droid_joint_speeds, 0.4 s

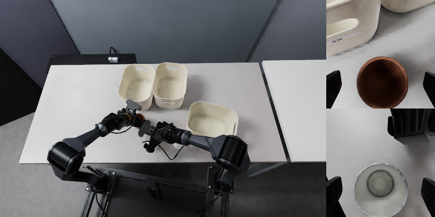R joints 67 95 -56 2 28 -2, 186 37 106, 22 40 -89, 87 -49 0, 98. L joints -40 88 -44 -1 18 0, 302 114 94, 48 -29 -83, -52 -85 0, 99. Camera -139 -33 1045, 46 1 -89, -1 -100 -2

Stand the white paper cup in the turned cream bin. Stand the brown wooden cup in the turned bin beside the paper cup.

[0.00, 0.05, 0.06, 0.01, -0.11, -0.02, 0.01, 0.01, 0.07, 0.06, -0.02, -0.14, 0.02, 0.01]
